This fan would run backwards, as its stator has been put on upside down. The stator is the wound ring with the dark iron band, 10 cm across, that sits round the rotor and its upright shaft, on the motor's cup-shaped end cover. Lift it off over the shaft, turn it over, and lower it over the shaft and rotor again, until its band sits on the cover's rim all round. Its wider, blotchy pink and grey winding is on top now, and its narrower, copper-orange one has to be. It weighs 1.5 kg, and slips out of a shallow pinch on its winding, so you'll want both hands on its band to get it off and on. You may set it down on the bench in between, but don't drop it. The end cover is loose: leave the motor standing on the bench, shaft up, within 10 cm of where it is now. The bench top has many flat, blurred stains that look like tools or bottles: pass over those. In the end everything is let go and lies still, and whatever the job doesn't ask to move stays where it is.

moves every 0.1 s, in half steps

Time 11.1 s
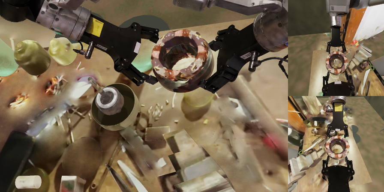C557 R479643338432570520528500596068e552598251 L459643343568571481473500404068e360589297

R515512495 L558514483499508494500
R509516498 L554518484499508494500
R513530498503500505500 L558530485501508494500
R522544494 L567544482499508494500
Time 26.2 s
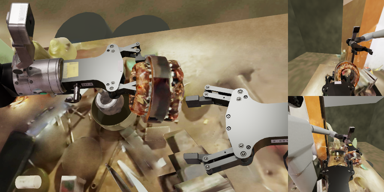C557 R476612298400500506506505600070e564597219 L460629332596526505506499400024e335600279

R560516514498508477500 L525534519500500522490
R560518516498508477500 L525526517502500521490
R566524519497510475500 L527534518501500527490
R565522521496510477500 L524538515499500526490
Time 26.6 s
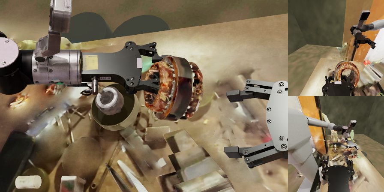C557 R488617300402517511512505599070e565592215 L464636336590543506507499400024e341599285

R563524520496508477500 L525536517499502526490
R567528523497510475500 L524540521501500529490
R559522524498510477500 L523534517501500525490
R556524525498508477500 L526538515501500529490
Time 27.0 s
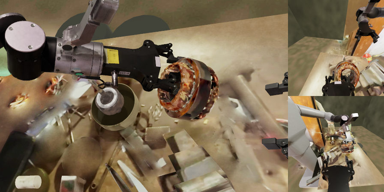C557 R500623303407534515518505598070e566590215 L468644339581559506508499400024e350597291

R560530528497508475500 L528548522499500535490
R542518523497508483500 L521534516499500524490
R530516522498506487500 L522534514499500524490e557498521
R530526526497506483500 L521548518497500534490e579494526
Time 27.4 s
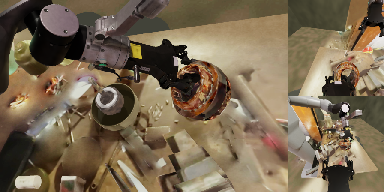C557 R508628308413546518522504597070e566590217 L472654343566574506509499400024e362595296

R525528529497506483500 L528558522499498538490
R517524530499506485500 L531554518499500538490
R512522531498506487500 L525556517498500540490
R512520531498506487500 L521558518498498542490
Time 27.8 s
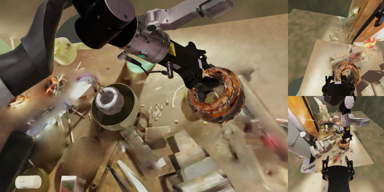C557 R511633313419556519526503597070e565592220 L478665345544590504510499400024e383592300

R512520533498506487500 L515550517499498535490
R512520533498506487500e497496524 L511544514501498527490
R510520531500504488500e497494524 L504536513501498516490
R512520531500504488500 L500530510500498508490
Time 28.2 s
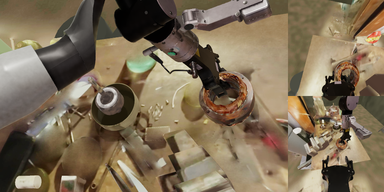C557 R513637318425563521528502596070e564592225 L482673347532595503511500401024e399591299

R510518531498504489500 L495524505
R508520530498504489500 L491520504
R507520528500504492500 L491512504
R507520526499504494500 L491512502
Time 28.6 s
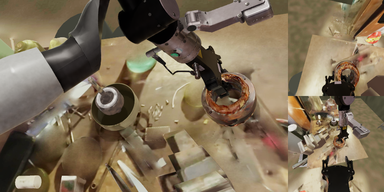C557 R515642323430568521530501595070e563593229 L482674347532595503511499401024e401592298

R508522522499504494500 L489512502501500504514
R506522522499504494500e497492518 L489512502501500504513
R505522517e497490516 L487508502501500504521
R505520515 L483506503501498504513
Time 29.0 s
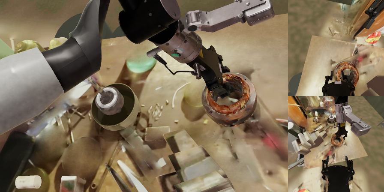C557 R515646326432570522531501595070e562593232 L483674347532595503510500401042e401592298

R503522515 L477486504501498504507
R500526512 L473468503
R496528509 L473456503500504500500
R492530511 L471456501499508494500
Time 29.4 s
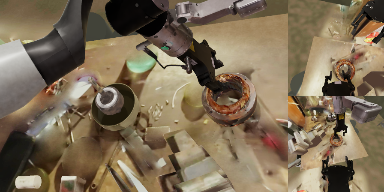C557 R514650328433570522532500595070e561594235 L480666347534594502508499400046e395589300

R486530511 L465470503500512488525e435498510
R482530511e495500513 L457484500499516484525
R478528510e495498515 L454500493496520479517
R477526512 L452506495496522479500
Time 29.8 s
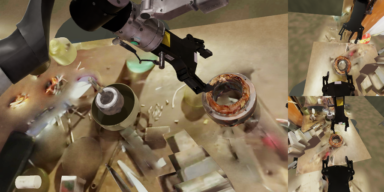C557 R510656330433570522532500595070e560595237 L475660346548587496494498400070e382589301

R473526513 L456514496496520481500
R471530511 L460518496498518481500
R472530507 L466524497497518483500
R475526505 L468528498496514487500
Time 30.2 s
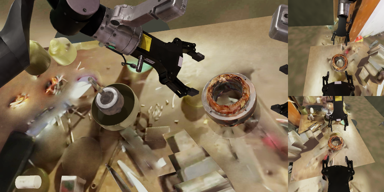C557 R504661332433570522532500595070e559597240 L470660345561578486479499402070e374592300

R478522506 L474528499498510489500
R487514504 L478524500498504498500
R491510502 L482524500498504500500
R493512505 L484522499498506498500
